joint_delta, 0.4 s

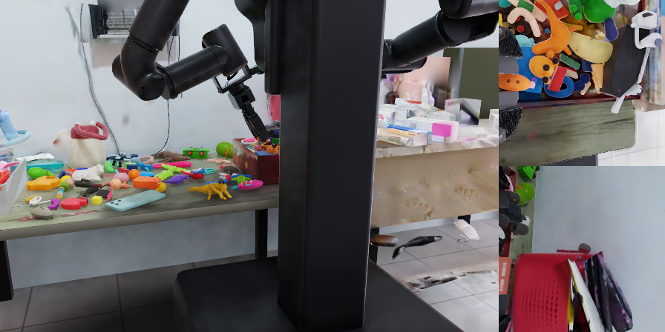R joints 72 -6 -7 -149 -9 -2 5, 265 -231 287, 95 13 -28, 13 -99 -1, 82. L joints -16 30 -63 -135 -40 73 -75, 221 -17 139, -6 -45 -89, -100 4 5, 17. Camera -1040 453 405, 91 -31 -26, -32 -95 0

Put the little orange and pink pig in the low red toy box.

L437441502591470496455486
